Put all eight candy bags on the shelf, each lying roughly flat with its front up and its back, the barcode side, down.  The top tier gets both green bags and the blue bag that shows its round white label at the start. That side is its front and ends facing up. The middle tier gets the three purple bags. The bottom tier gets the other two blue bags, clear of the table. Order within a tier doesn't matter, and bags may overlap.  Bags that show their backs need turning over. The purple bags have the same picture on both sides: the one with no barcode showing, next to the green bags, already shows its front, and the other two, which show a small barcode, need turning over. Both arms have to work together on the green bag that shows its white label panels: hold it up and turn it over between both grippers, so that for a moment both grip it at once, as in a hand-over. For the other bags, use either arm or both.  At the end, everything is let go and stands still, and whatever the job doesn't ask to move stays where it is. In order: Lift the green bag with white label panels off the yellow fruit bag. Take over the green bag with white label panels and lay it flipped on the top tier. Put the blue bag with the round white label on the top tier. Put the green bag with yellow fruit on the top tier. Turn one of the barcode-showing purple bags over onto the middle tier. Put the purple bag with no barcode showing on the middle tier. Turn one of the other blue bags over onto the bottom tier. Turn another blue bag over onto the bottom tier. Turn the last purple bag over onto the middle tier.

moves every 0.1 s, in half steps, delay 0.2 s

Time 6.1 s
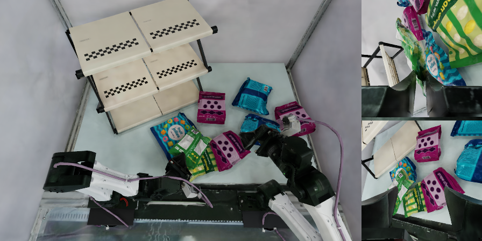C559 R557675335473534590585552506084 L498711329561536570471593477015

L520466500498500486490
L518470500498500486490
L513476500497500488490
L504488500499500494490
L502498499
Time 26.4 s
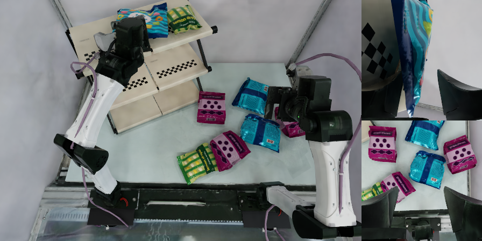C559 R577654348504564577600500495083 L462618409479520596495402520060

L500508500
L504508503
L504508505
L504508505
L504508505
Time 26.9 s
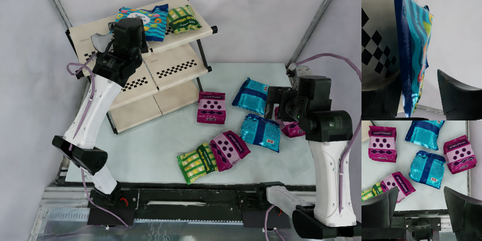C559 R577654348503564577600500495083 L460618408477521595496402521060

L504508505
L504508505
L504508505
L504506505
L504506498
L504506489498498501500
L505506469
L507506448498494501500
L514508421499496498500
L521506399
L529520393500510496524
L537534396499520494524
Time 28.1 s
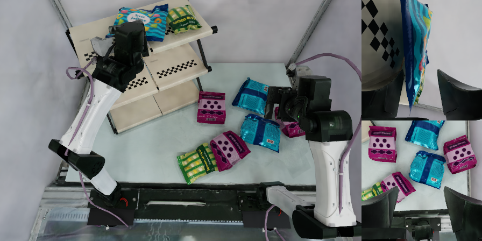C559 R577654348503564577600500495083 L461617401476520595498402520060

L547568403497536495517
L559588408496548495500
L571616411496564497500
L577624411497576499500
L578634408497582499500
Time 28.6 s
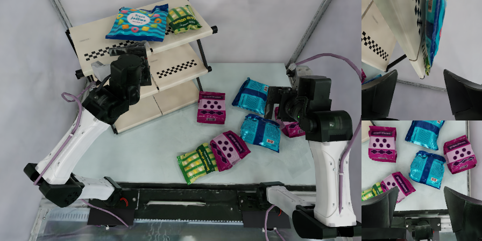C559 R577654348503564577600500495083 L467626379492522597500402522083

L578632403497588499500
L578632403499590498500
L571636402500590500500
L569636401502592499500
L566634400503592501500
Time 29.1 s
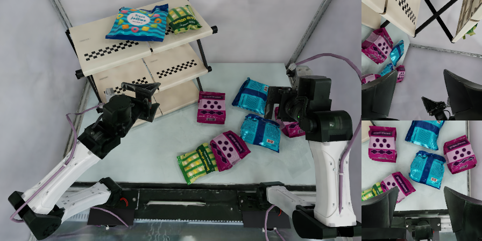C559 R577654348503564577600500495083 L475654361534527590511404525083

L562628402506590499500
L557626400509588500500
L552626403511586499500
L545622404514582498500
L543622407514578498500
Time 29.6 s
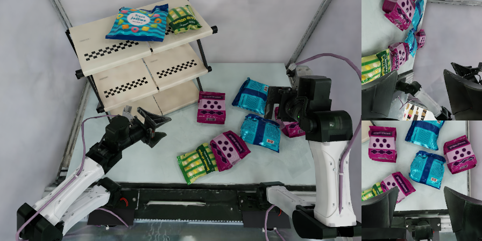C559 R577654348503564577600500495083 L482683346569533564525405521083

L539622409514574498500
L531612421510562498500
L524598429505552497500
L515572442501538497500
L510550451497528499500
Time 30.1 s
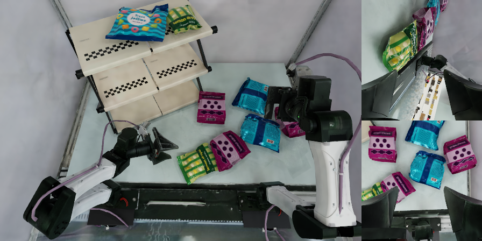C559 R577654348503564577600500495083 L487711333587537533535407512083

L505528460498520496500
L504516465498514496500
L501510469498512496500
L501510469496512497500
L499512470495510498500
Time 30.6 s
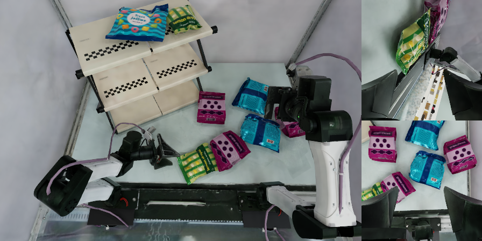C559 R577654348503564577600500495083 L488718329589538525537408509083

L499512470495510498500
L499510474495510498500
L500506482496506500500
L500502491
L500502496
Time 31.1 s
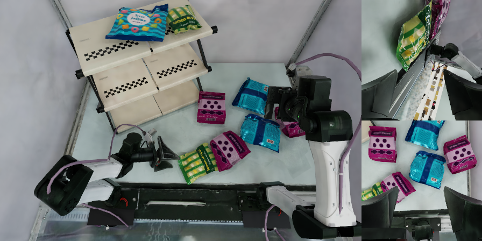C559 R577654348503564577600500495083 L488719326590538521537407509083

hold
hold
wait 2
L505498506506502495500
L510498511514504491500
L513514514514504491500
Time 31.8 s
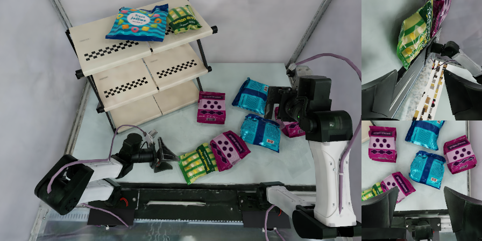C559 R577654348503564577600500495083 L488720325591538519537407509083

L514528516512504492500
L518532516507500497500
L525526515504498498500
L542510520504496498500
L555506527502490499500
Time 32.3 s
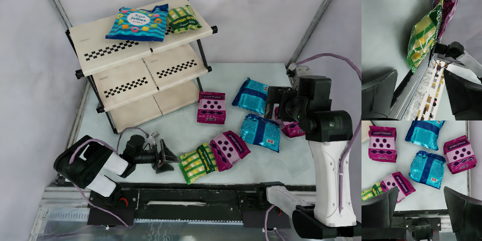C559 R577654348503564577600500495083 L490727326591537517537407508083

L565508531499490503500
L569510534497490504500
L555508532497490504500
L540504530497490504500
L525504526500490500460
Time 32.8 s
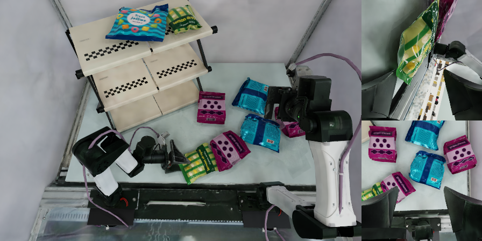C559 R577654348503564577600500495083 L500727325593535514535406505083

L518504525502492495460
L516504525501492493460
L517496527506492489460
L516496524504492489460
L513502523503494492476
